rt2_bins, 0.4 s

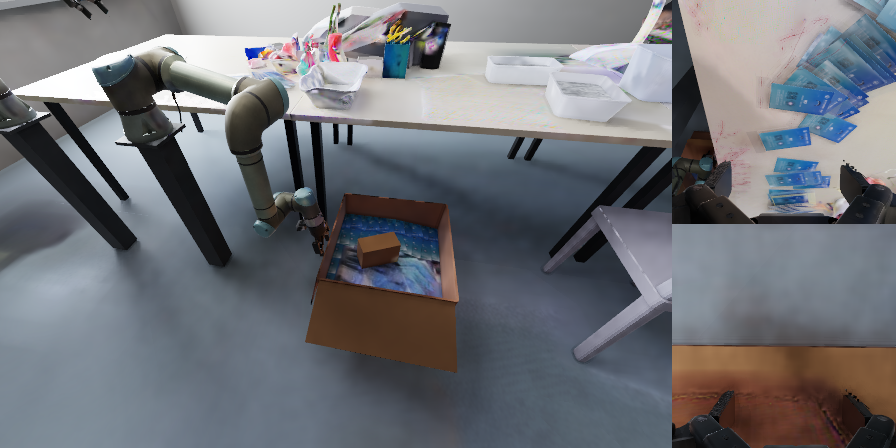R 7 -911 -511, -1 -24 -97, 100 -3 0, 87. L 416 93 274, 3 -57 -82, 100 6 0, 88. Camera -739 -1131 450, 68 15 -72, 20 -98 -2

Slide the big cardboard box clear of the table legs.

0 128 122 133 126 128 128 0 128 128 128 128 128 128 1
